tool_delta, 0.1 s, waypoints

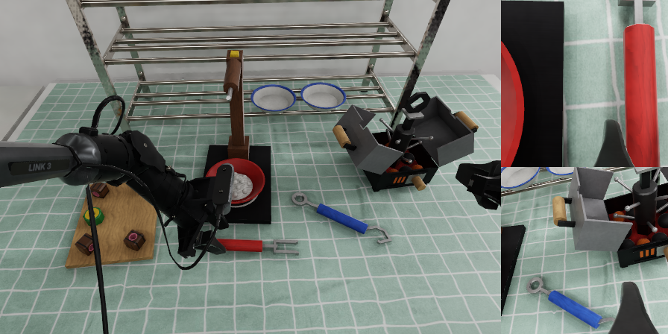R 293 300 271, -11 53 84, 98 20 0, 36. L -58 489 297, 50 87 -3, -7 1 -100, 43. Camera 528, 0 72 69, 100 1 0

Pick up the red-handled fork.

R517467525515509528501 L497499524502501496501
